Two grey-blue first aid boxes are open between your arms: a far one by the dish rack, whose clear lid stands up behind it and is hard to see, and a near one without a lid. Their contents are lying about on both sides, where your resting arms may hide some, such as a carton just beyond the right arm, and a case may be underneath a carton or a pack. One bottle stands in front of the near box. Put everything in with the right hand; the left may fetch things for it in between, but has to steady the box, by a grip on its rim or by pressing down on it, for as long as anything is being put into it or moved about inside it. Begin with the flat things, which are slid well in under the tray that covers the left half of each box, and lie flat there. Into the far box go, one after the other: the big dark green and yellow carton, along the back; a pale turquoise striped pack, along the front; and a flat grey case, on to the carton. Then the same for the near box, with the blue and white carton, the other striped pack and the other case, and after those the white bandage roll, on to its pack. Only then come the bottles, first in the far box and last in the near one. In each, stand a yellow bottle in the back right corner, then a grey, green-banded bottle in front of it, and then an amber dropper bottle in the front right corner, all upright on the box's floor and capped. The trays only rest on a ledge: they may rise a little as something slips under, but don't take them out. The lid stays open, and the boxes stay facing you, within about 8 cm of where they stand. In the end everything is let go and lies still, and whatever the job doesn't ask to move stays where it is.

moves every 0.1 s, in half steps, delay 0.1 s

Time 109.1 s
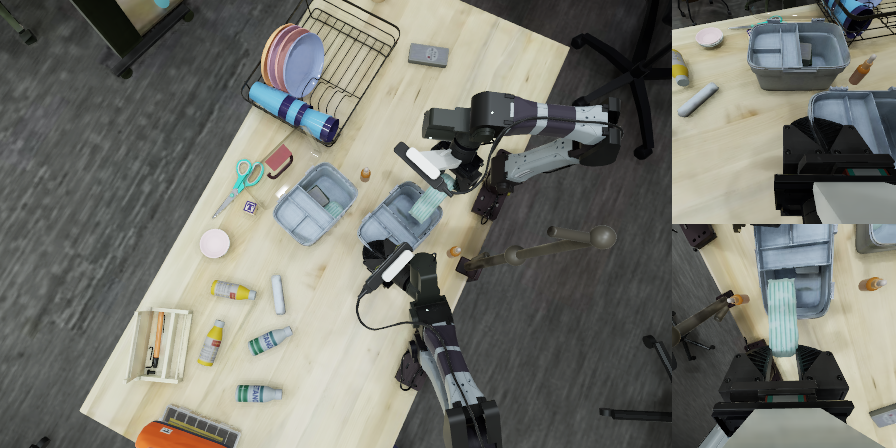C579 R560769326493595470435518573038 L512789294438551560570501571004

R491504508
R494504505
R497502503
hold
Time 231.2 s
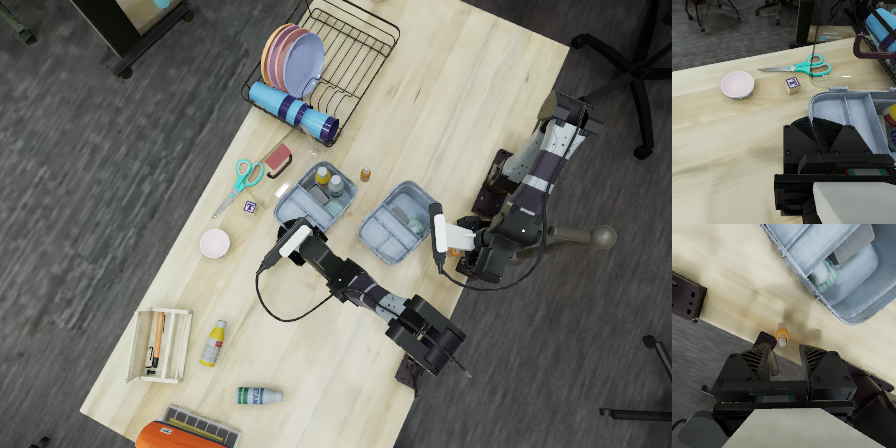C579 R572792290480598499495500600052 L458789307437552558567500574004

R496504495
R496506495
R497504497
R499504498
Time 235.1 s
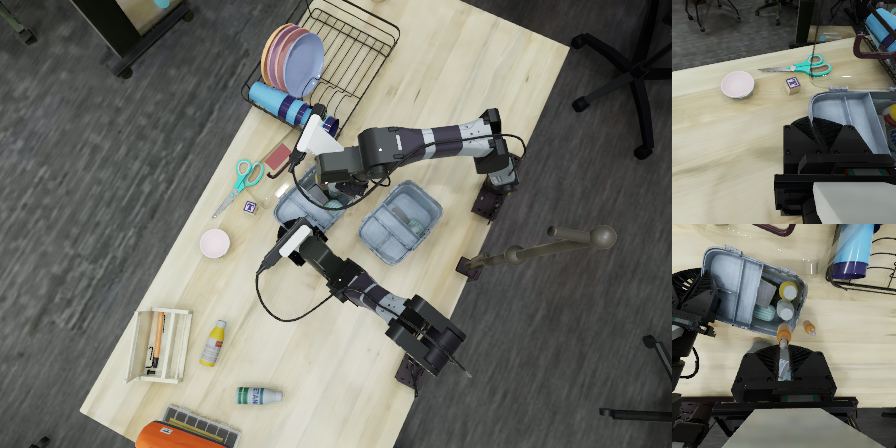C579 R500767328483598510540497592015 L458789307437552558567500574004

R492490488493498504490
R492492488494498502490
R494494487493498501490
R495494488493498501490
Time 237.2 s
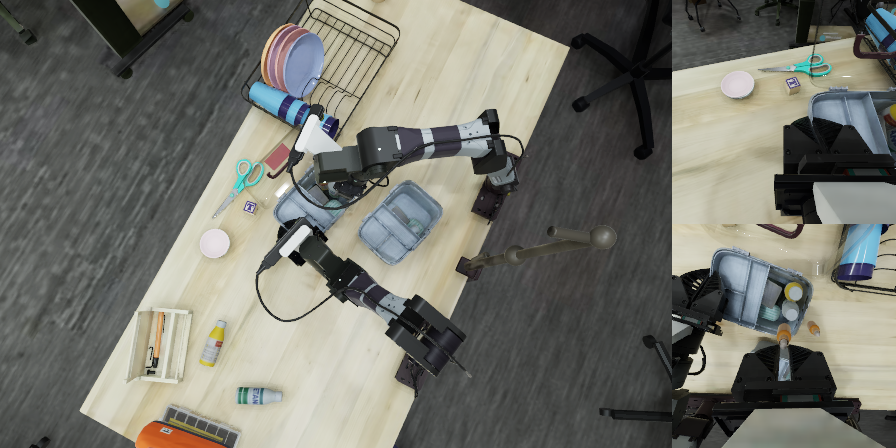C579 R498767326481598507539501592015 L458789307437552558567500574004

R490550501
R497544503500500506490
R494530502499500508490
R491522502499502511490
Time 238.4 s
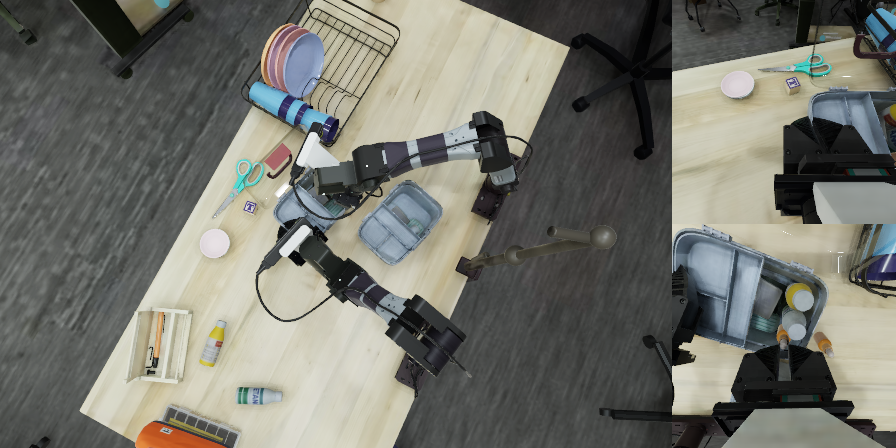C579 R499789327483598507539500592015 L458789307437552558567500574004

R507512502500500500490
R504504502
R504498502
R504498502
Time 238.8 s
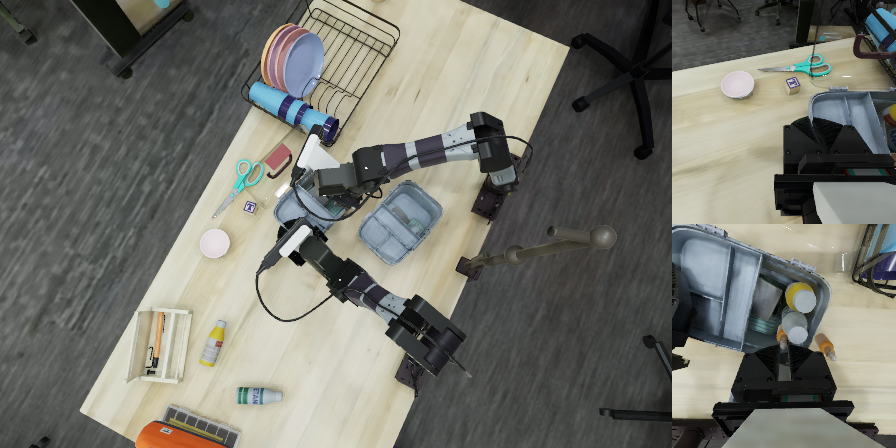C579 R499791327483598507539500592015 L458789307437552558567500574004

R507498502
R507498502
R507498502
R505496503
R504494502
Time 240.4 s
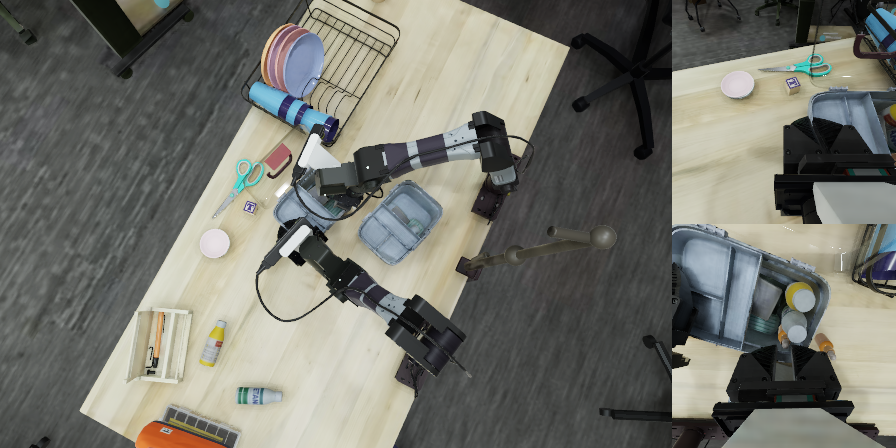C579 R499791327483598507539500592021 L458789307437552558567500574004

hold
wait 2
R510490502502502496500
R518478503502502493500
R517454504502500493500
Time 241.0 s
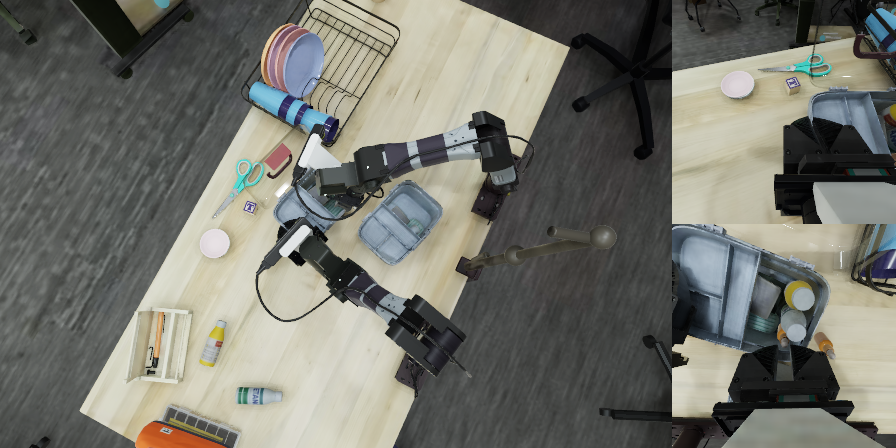C579 R500791327484598507539500592021 L458789307437552558567500574004

R513436502
R506428500
R504432502502502499500
R500450500500502500500
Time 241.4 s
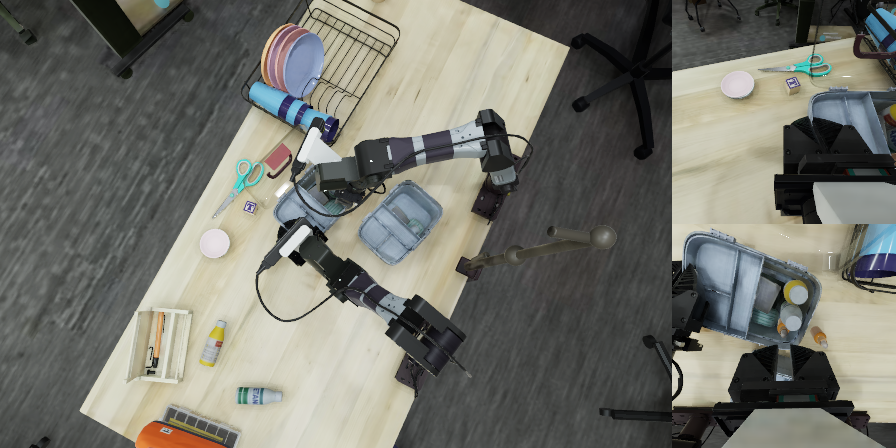C579 R500780327483598507539500592021 L458789307437552558567500574004

R494470500500502500500
R498492501
R498504501
R500514500
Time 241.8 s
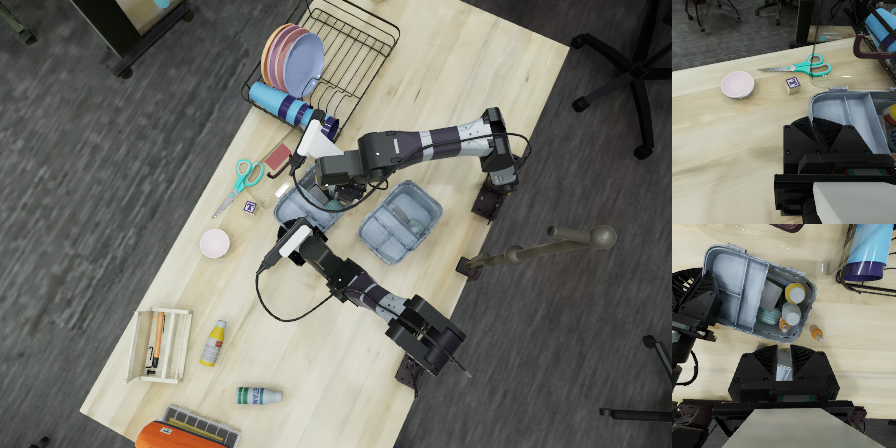C579 R499773327481598507539501592021 L458789307437552558567500574004

R497516500
R496516501
R494514500
R494514500
R494514500
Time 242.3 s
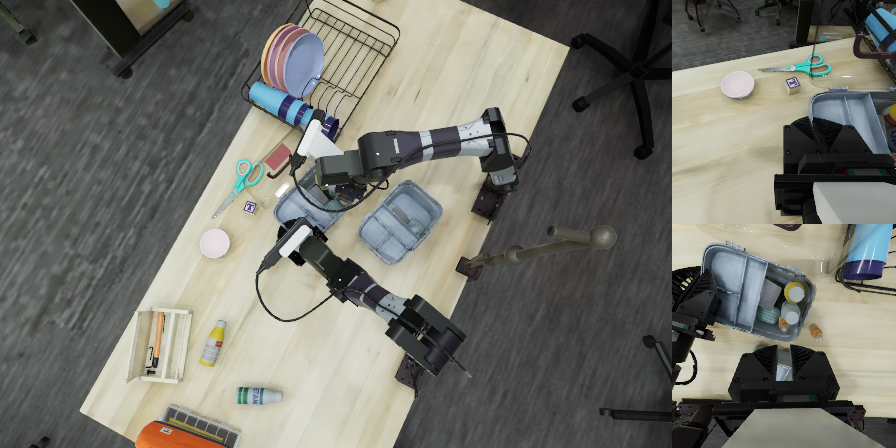C579 R499773327482598507539501592021 L458789307437552558567500574004

R497512500
R500506500
hold
hold
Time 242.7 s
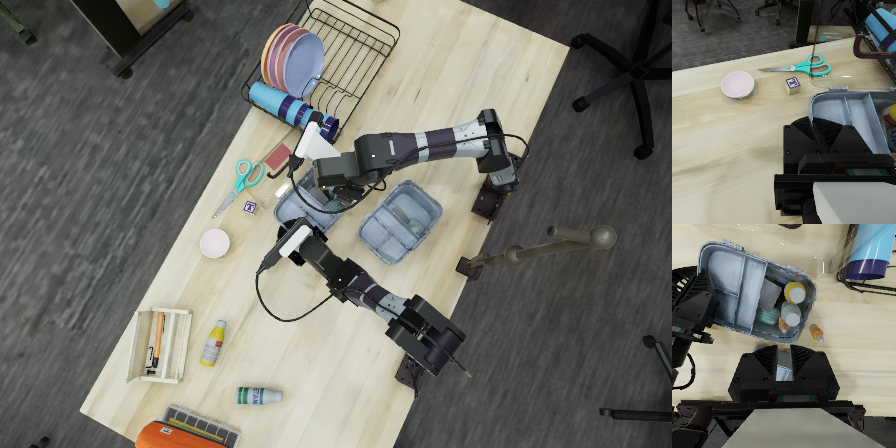C579 R499775327483598507540500592021 L458789307437552558567500574004

hold
L500500500500500500540
L500500500500500500540
L500500500500500500540
L500500500500500500526
L500500500500500500519
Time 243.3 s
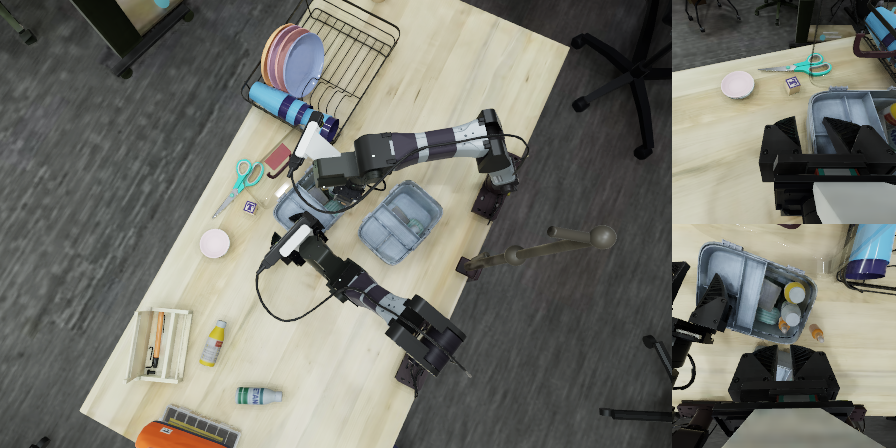C579 R499775327483598507540500592021 L458790307437552558568501574055

L500500500500500500507
hold
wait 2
R492494488498488504500 L505496496496500495500
R488490476495476507500 L509494492495500491500
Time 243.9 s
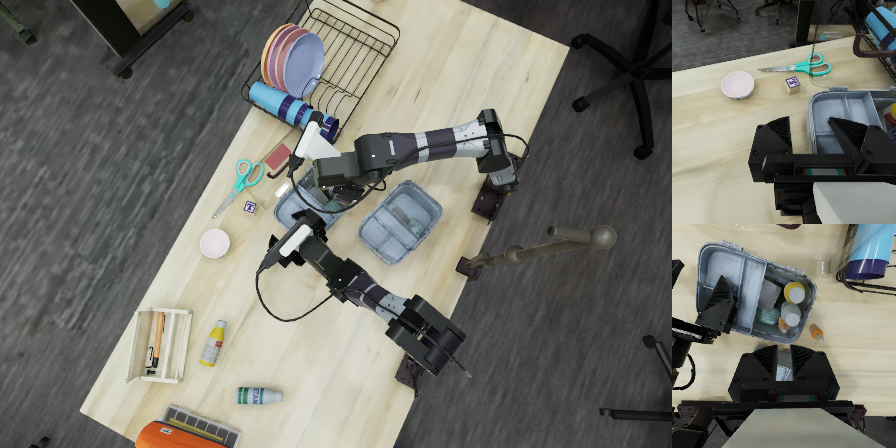C579 R499775327483598507540500592021 L459790307437552558568501573068

R476478457493456514500 L508468493493500492500
R466468439490440522500 L508444493495500494500
R461456420488420532500 L494434471501482486500
R458444407486408539500 L477432449506462479500
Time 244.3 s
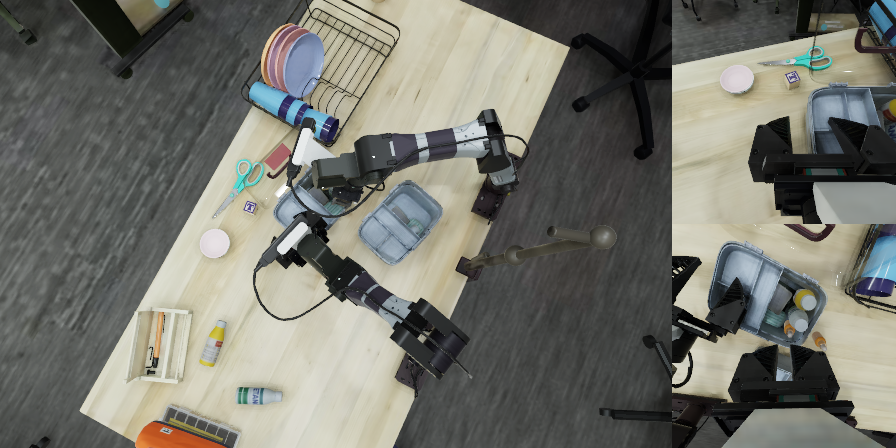C579 R496774323478597503524503597021 L460788306440557555568500574068

R462436406488402544500 L454452413509434471500
R461434405492400549500 L437476377511410464500
R470442413494410545500 L433498357510394462500
R475448419495422541500 L438506353510386462500
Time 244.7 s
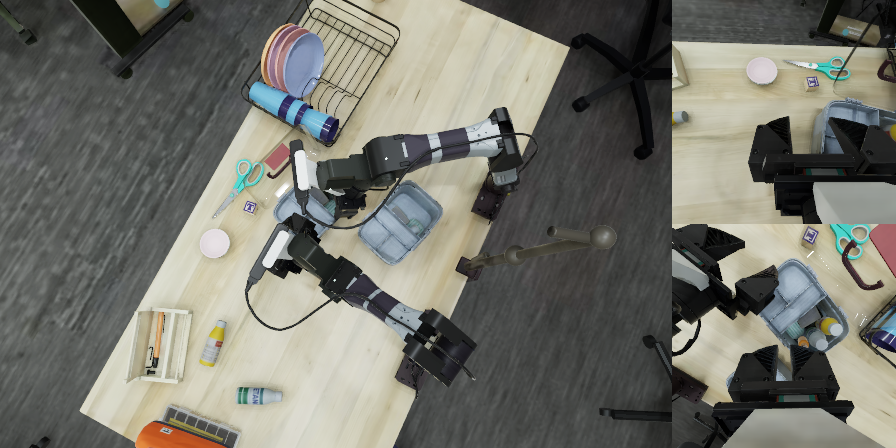C579 R491768313464592487481507598021 L453782296434564540544490589068

R477454427496436535500 L441514361510382468500
R482458433496446532500 L446524360508380472500
R489462447495460525500 L450526356503378479500
R495468457494472518500 L455522352501376486500
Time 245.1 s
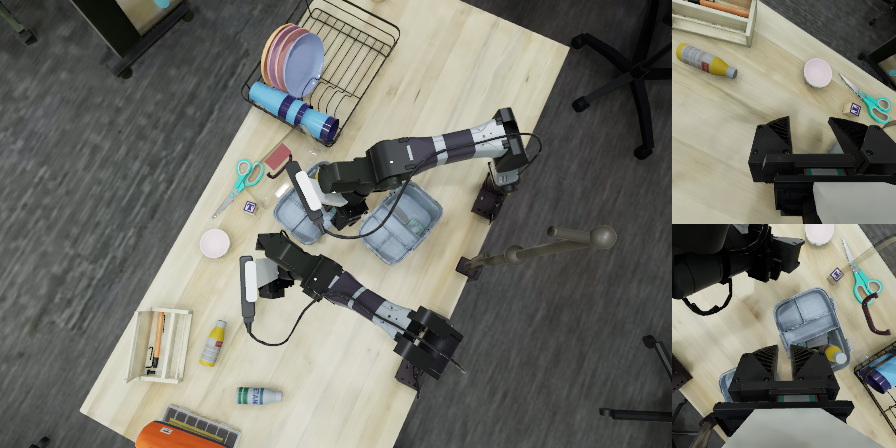C579 R489765305457587476455502589021 L441783278432573507490482598068

R498470467493482514500 L452514349497374497500
R498472473493486511500 L457512345493374504500
R499474474492488509500 L457510348485384510500
R500474476492488509500 L459510354482392513500
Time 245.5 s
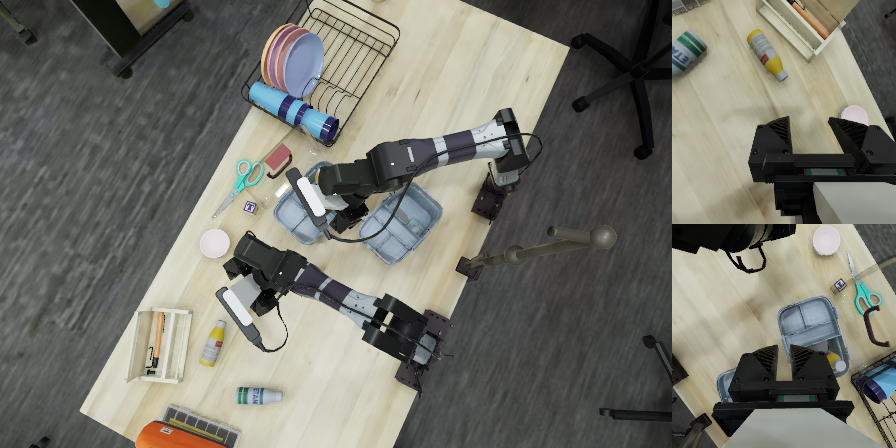C579 R488764303456586474449500586021 L429787258444575467433481571068

R500474476492490509500 L464508362479408515500
R502474477492490509500 L466504371477420517500
R502478480492492507500 L473502386478438514500
R501486486495494504500 L475500400479450513500
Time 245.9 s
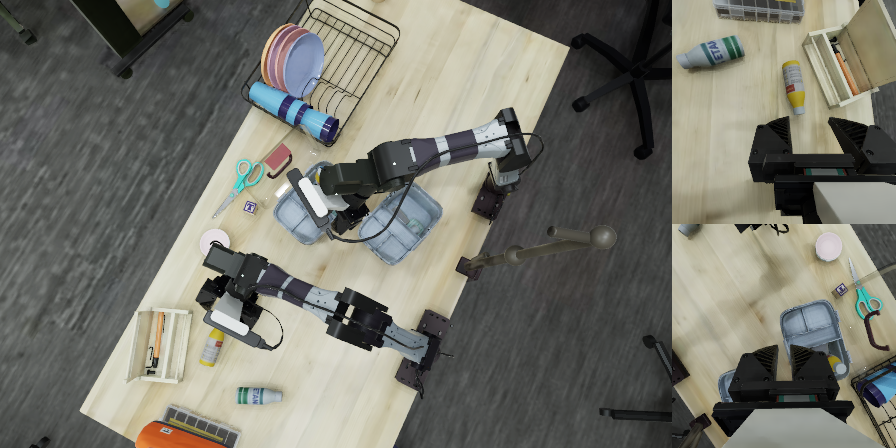C579 R488761301454584471447501585021 L419791242456569443411477540068

R499496493 L486498422482466507500
L493496440484478503500
L505494459486486499500
L510492468487490498500
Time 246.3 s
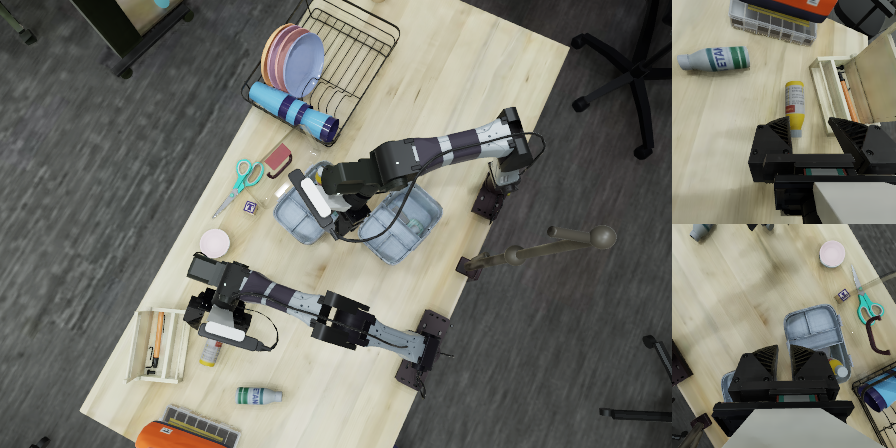C579 R488760300454583469445501584021 L415792236460566437408473530068

L511492472487492498500
L512494474487492498500
L512494474487494498500
L512494474488494495500
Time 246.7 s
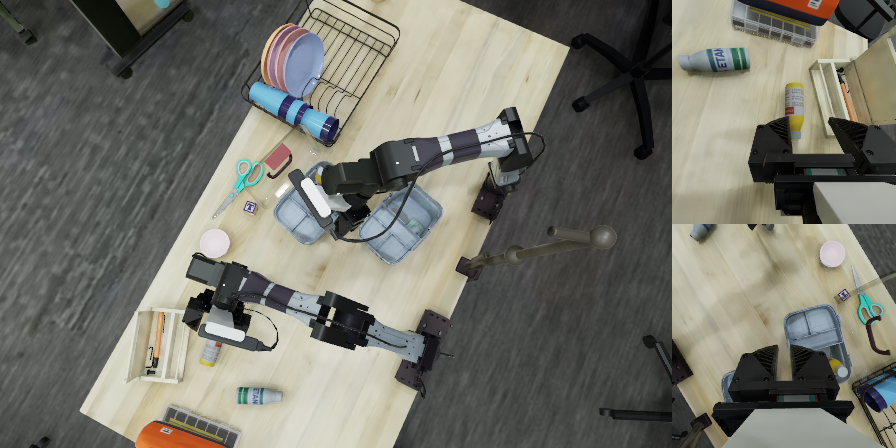C579 R488760300454583469445501584021 L415791235460566436408473529068

L510496478489494496500
L508498482492496497500
L504500489
L502498496
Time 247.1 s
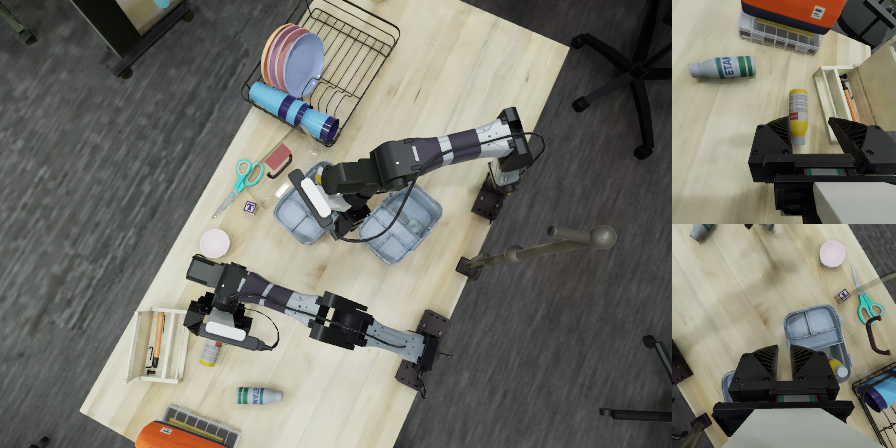C579 R488760300454583469445501584021 L416791233463563432407476528068

hold
hold
hold
hold
hold
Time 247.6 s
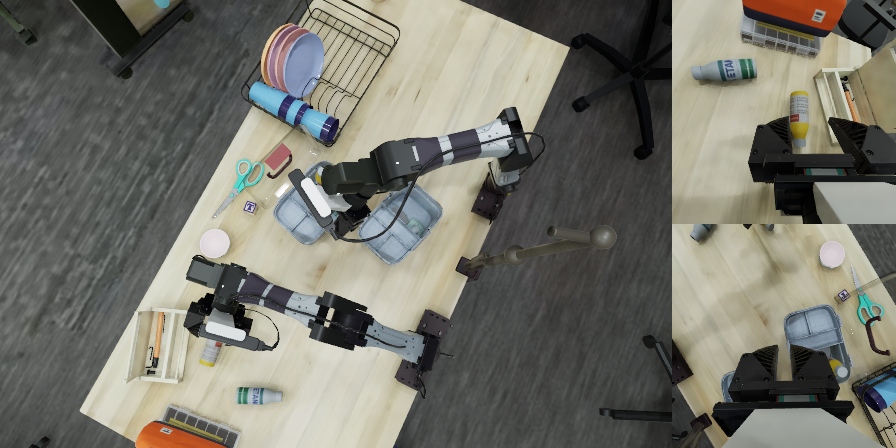C579 R488760300454583469445501584021 L416790232463563431407476528068

hold
R500504500
R500504500
R501504502 L489512502503502503500
R501504502 L476522502504504507500
R501504502 L472546495502506506500
R501504502 L471570488503506503500
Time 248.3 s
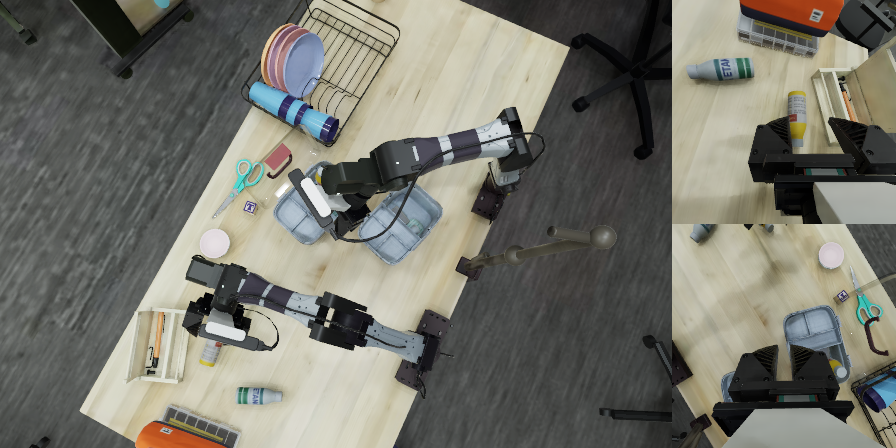C579 R488760300454583469445501584021 L415791232461562432408474529068

L481584484
L488588486502502496500
L498570494502502496500
L502552499502504493500
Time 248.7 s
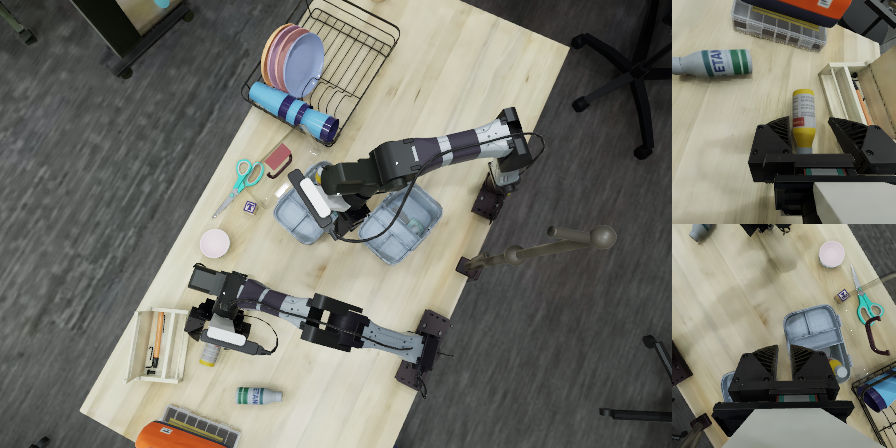C579 R488760300454583469445501584021 L413802229461562431408475529068

L504532502502504496500
L501520504
L500516503
L503514503
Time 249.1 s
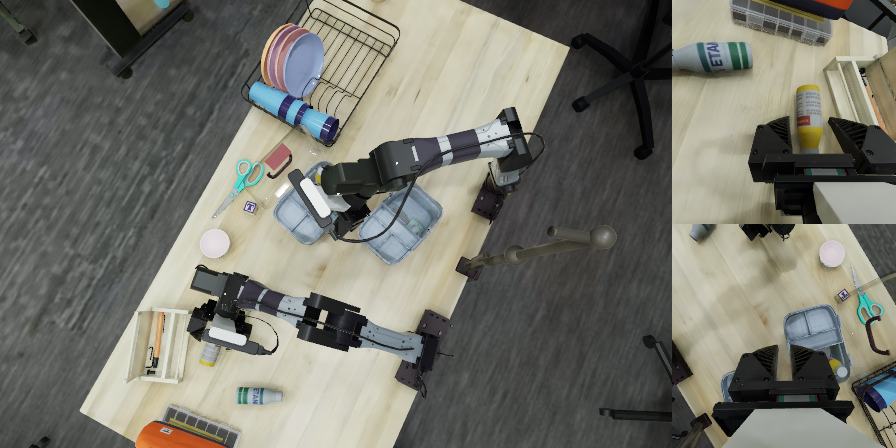C579 R488760300454583469445501584021 L413805229461562431408475529068

L503514503
L504514502503502495500
L504512502
L504512502
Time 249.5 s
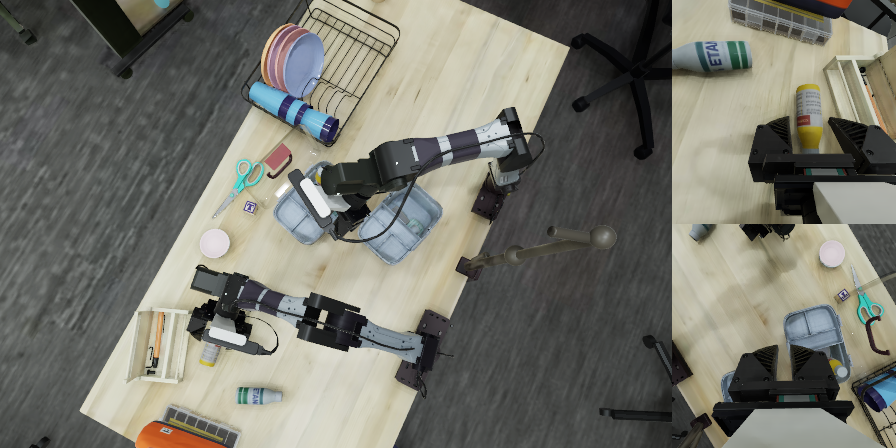C579 R488760300454583469445501584021 L413806229461562432408475530068

L503510500
L503508500
L502504499
hold
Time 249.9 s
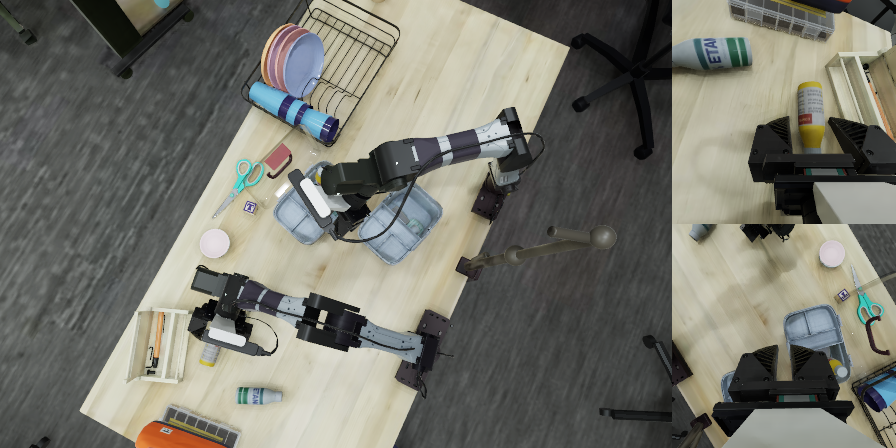C579 R488760300454583469445501584021 L413807229462563433408476530068

hold
hold
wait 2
L500498500498500501460
L500498500498500501460
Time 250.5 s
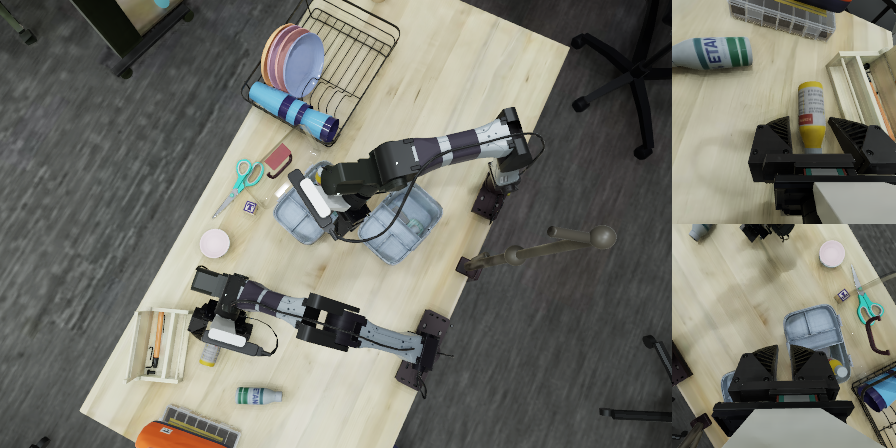C579 R488760300454583469445501584021 L413807229462563433408476530050

L500498500498500501460
L500498500500500500461
L502498499500500500461
L500498500500500500461
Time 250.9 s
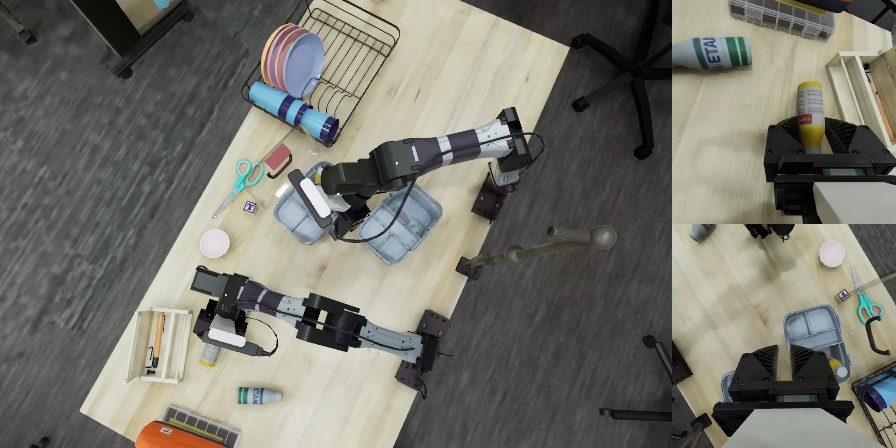C579 R488760300454583469445501584021 L413807229462563433408476530040

L511490504503502495490
L522484507508502488490
L547474531529506478490
L572464557548510467490
L604448588573512459490
L623438610588510459490
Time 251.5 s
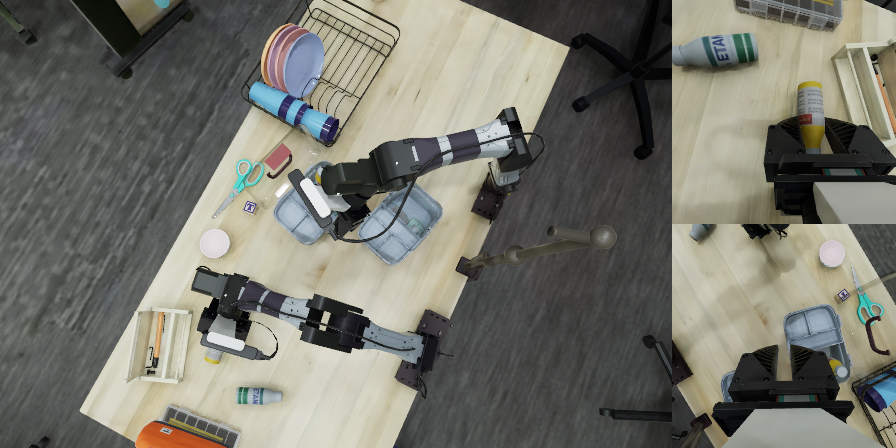C579 R488760300454583469445501584021 L418806232467573441406482530040

L637430623600508460490
L639424631602506463490
L636424634605504466490
L631426635605502466490
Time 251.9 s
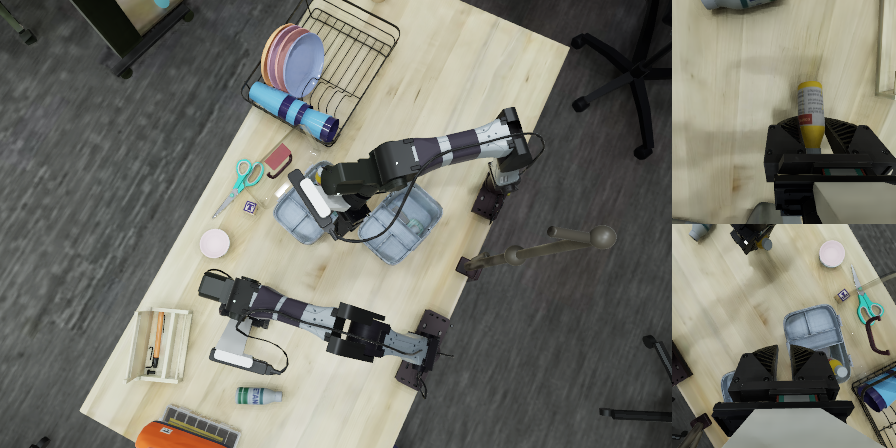C579 R488760300454583469445501584021 L437800247484597480405490529040

L626432635606500467490
L620434634606500470490
L606442620597498475490
L588446606587496481490
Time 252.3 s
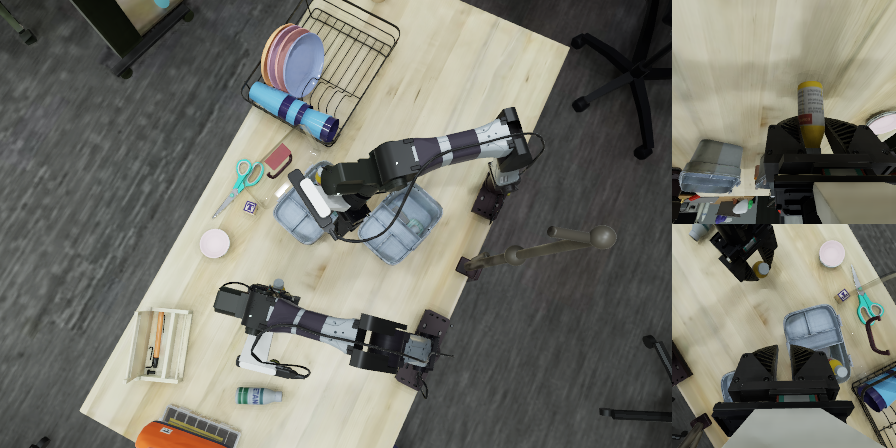C579 R488760300454583469445501584021 L458797262505597524403498526040

L561454590576496487490
L545460580570494493490
L530466556551494495490
L523470539536494499490
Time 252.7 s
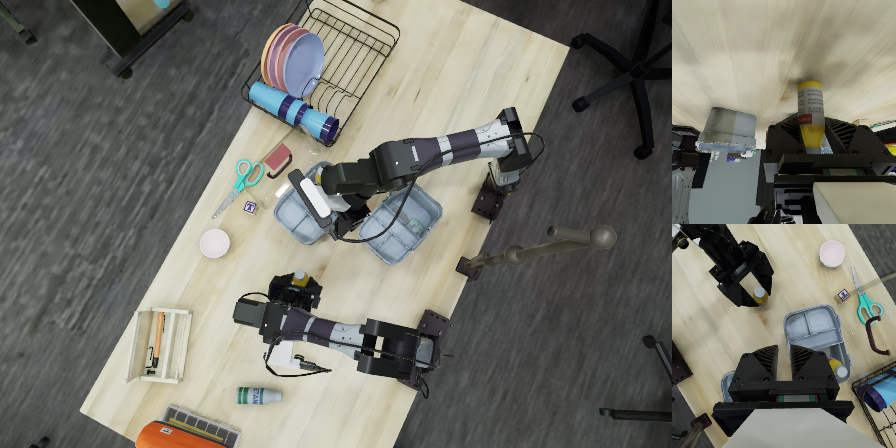C579 R488760300454583469445501584021 L472799272516584551403505523040

L506462529524496503490
L501462523520498504490
L497462521517498504490
L497462521515498503490
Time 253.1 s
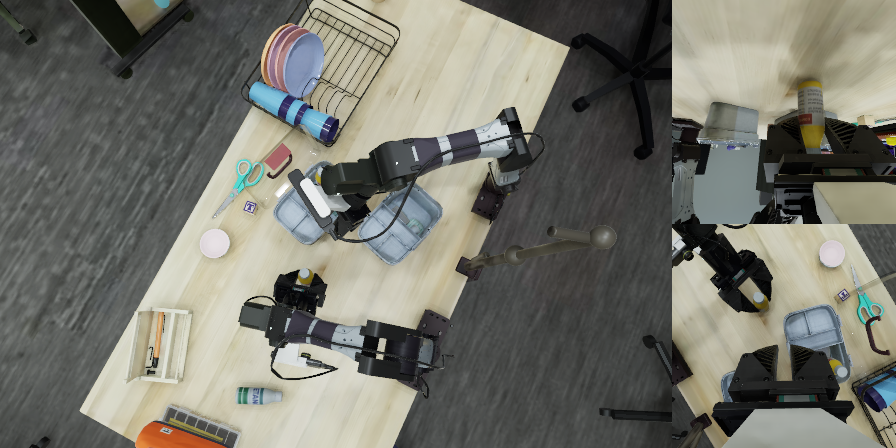C579 R488760300454583469445501584021 L474800273517581557403505522040

L497462521515498503490
L496462520514498504490
L496464517514498504490
L496468514511498504490
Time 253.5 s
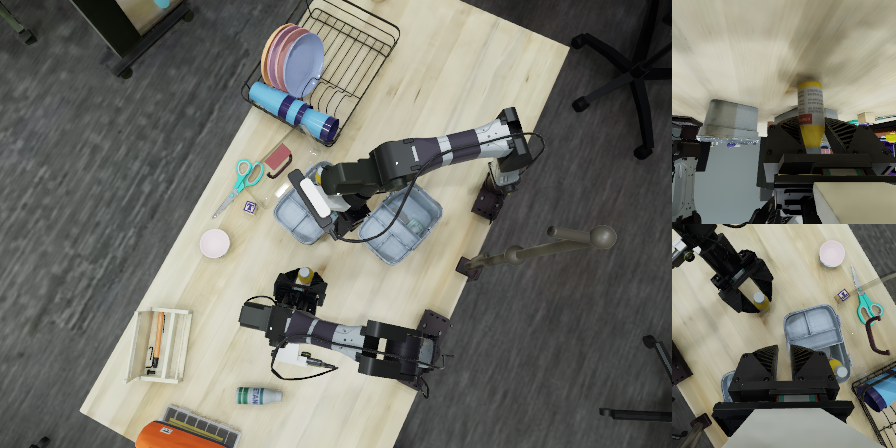C579 R488760300454583469445501584021 L474798275516579560403504522040

L497478508507498502490
L498490504
L497496500
hold
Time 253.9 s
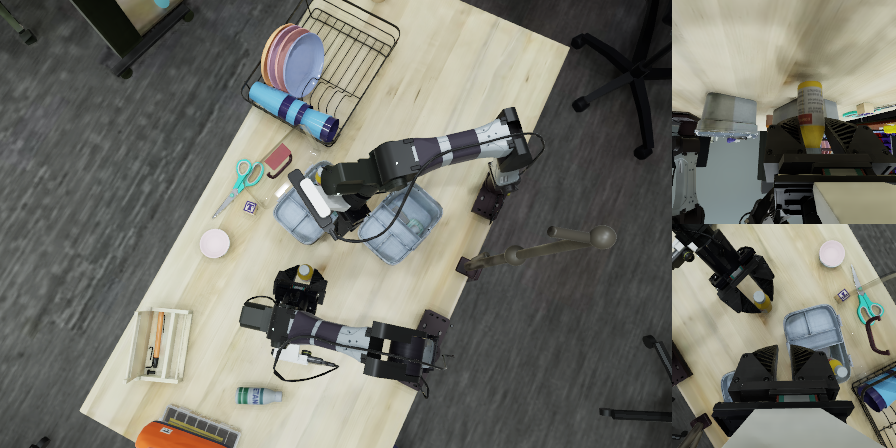C579 R488760300454583469445501584021 L474795276515577562402502522040

hold
hold
hold
hold
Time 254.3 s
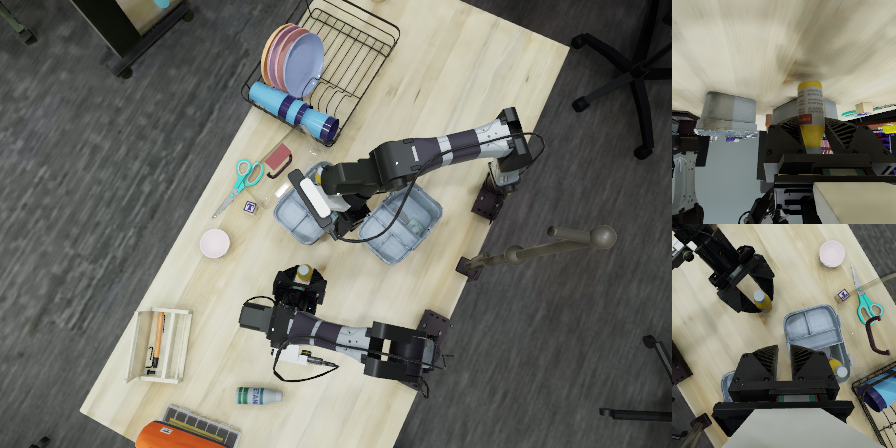C579 R488760300454583469445501584021 L474795276515577563402502521040

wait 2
L496510501500500503490
L490518501500500506490
L491528502
L496540501
L506544498497500497490
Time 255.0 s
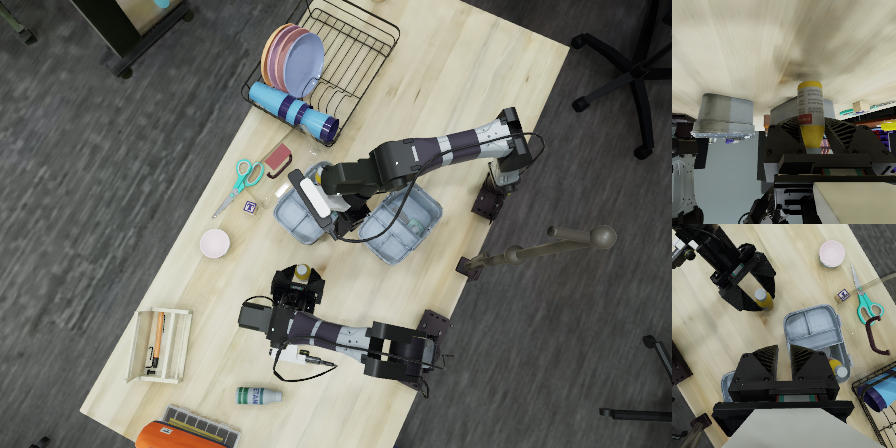C579 R488760300454583469445501584021 L472795276513577563402499521040

L513542497498500494490
L513536497498500494490
L513534497496502493490
L510530497496502493490
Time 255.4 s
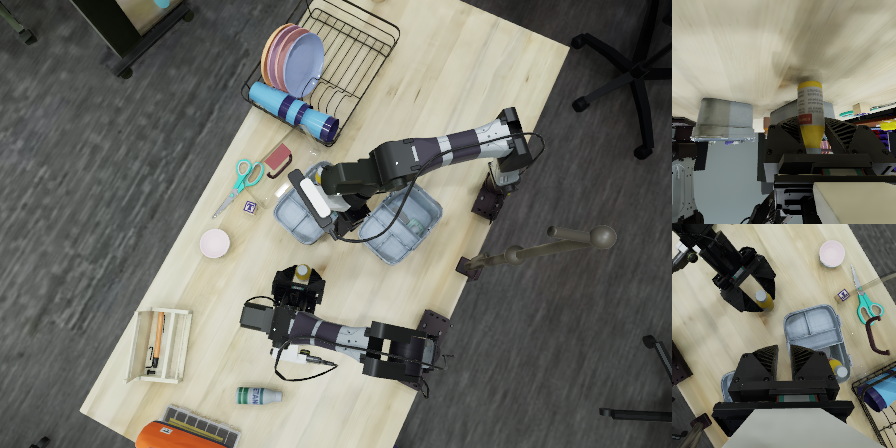C579 R488760300454583469445501584021 L472797276512577563402498521040

L509528498498502494490
L509528498498502494490
L509528498498502494490
L509526498
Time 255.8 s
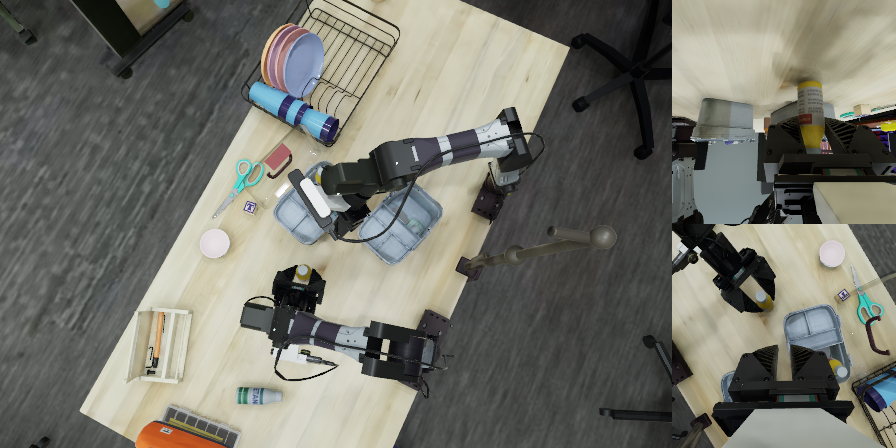C579 R488760300454583469445501584021 L473798276514577563402500521040

L507518499
L504510499
L502506499
L502504499
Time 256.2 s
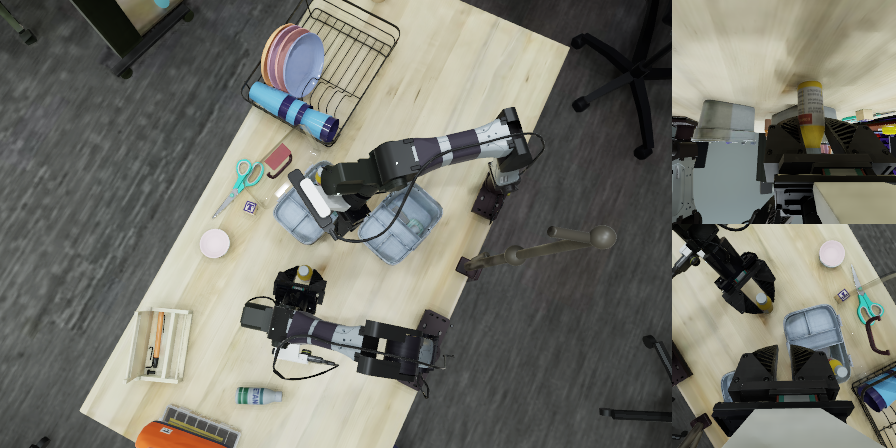C579 R488760300454583469445501584021 L473800276515576563402502521040

L502504499
L502504499
L502504499
L502504499
L502504499
L502504499
L502504499
L502504499
R500500500500500500540 L502504499499500498518
R502500499500500500540 L502504499499500498518
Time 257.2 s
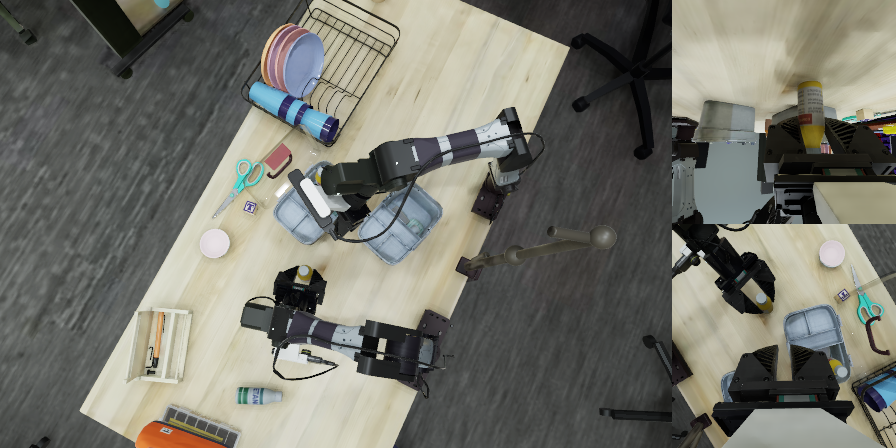C579 R488761300454583469445501584030 L473800276515576563402501522040

R502500499500500500526 L502504499499500498516
R500500500500500500506
L497490503
L497490503
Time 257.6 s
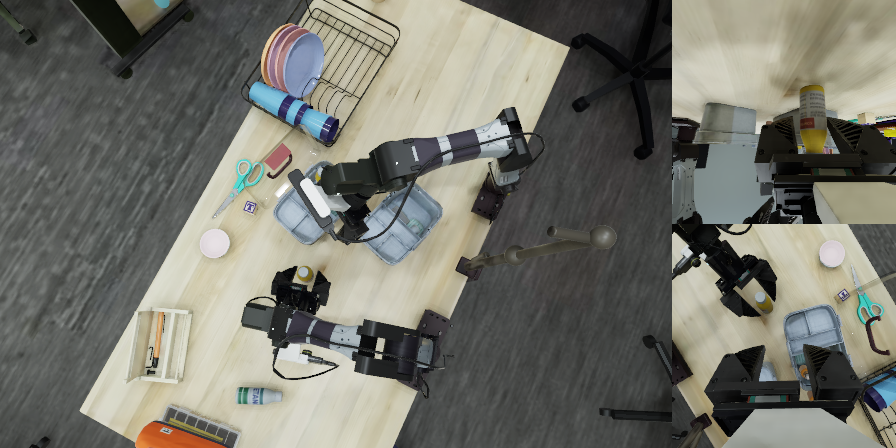C579 R488761300454583469445501584065 L474802276516577562402503522056

L497490503
L496490501
L506476495500500497500
L518460490499500493500
L517430483498502491500
L515404477499500493500
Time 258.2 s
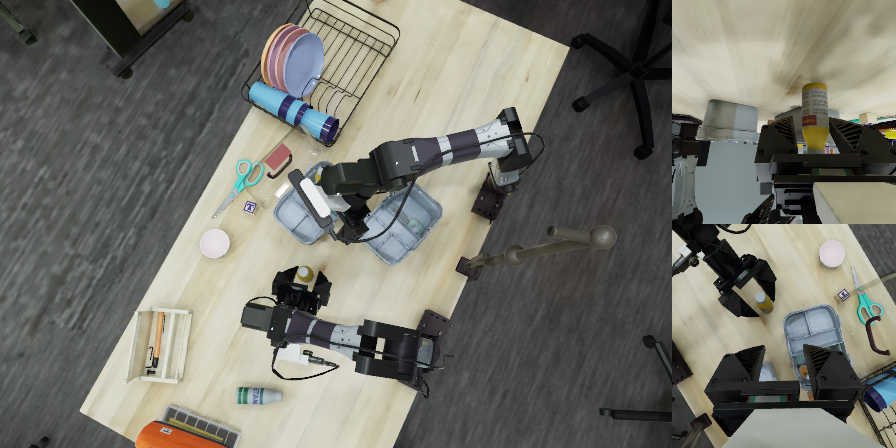C579 R488761300454583469445501584065 L475800275518577561403506522056

L511386470498504501500
L516382463498508507500
L526408462491520523500
L530434461488532539500
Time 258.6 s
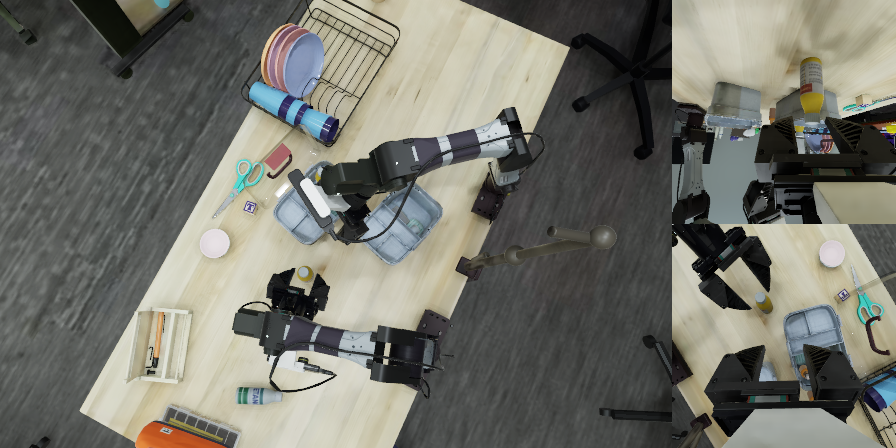C579 R488761300454583469445501584065 L474785272517578561403502525056

L552466466480550554500
L568488468474564562500
L576504478469572569500
L567506490469578574500
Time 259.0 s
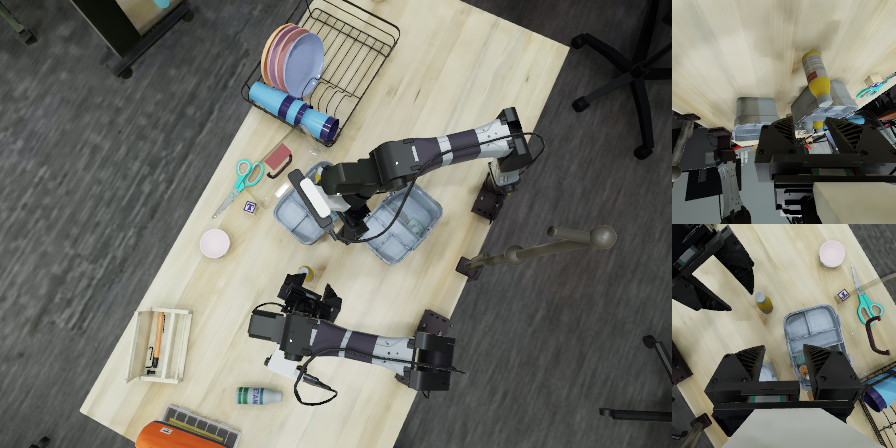C579 R488761300454583469445501584065 L482778268510586551413483546056

L550504497471580580500
L537502500472578584500
L525500508473576589500
L518498511476574592500
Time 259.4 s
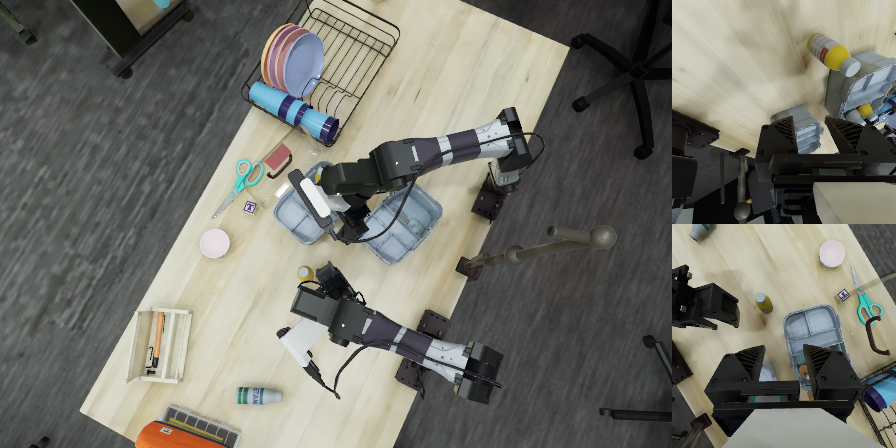C579 R488761300454583469445501584065 L498778269495593537456465583056

L506492519478570595500
L497486524481568598500
R492504491498502501500 L490480535485564602500
R486506483 L485472544489560607500
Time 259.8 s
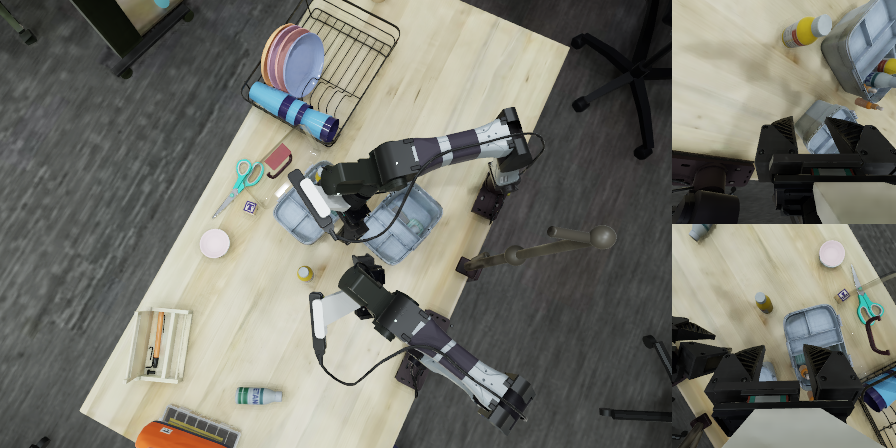C579 R488760300454583469445501584065 L507779273471589536510466593056

R471516459500504503500 L484464558496554606500
R457528434500506503500 L482456568503548605500
R447538414 L481452579511540596500
R445540408498504501500 L483448588519536587500
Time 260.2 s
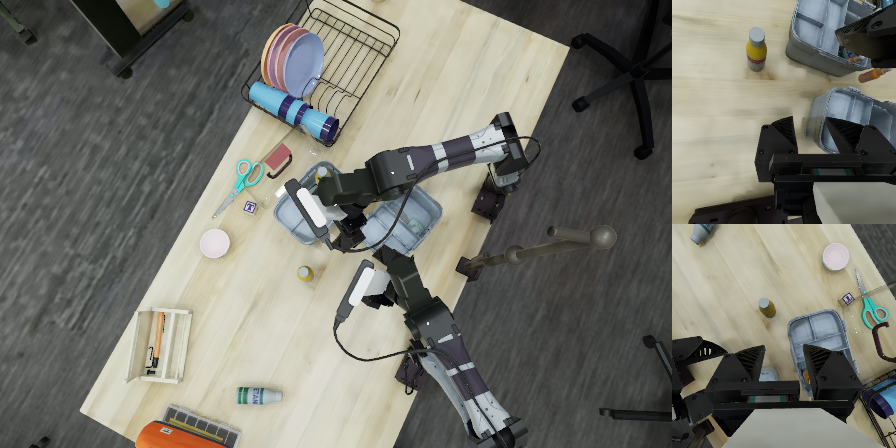C579 R486763294455584469446501584065 L512780281453575546551481584056

R449532422500504503500 L480448588521526571500
R453524432500504503500 L481450585524520559500
R465514453498502504500 L481464561518510540500
R474508467 L484478540512504526500
